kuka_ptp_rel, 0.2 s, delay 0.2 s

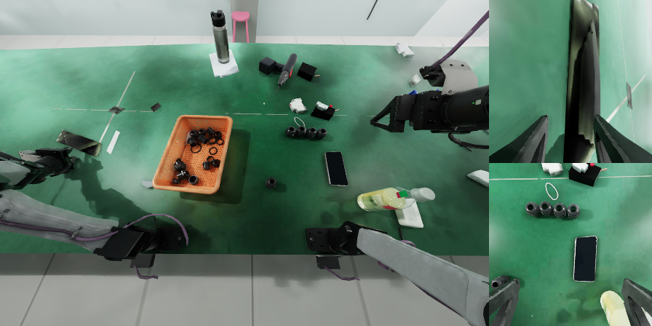R joints -13 73 89 -79 -7 -11, 271 -353 312, 48 1 -88, -1 -100 -2, 90. L joints 64 134 82 7 33 -37, 325 770 33, 75 30 -59, 65 -19 73, 40. Camera 53 3 569, 39 0 -92, 1 -100 0

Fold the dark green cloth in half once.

L: PTP_REL {A1 -1.71, A2 -9.25, A3 -2.20, A4 -8.02, A5 -6.37, A6 3.49}
L: GRIP(39.8)
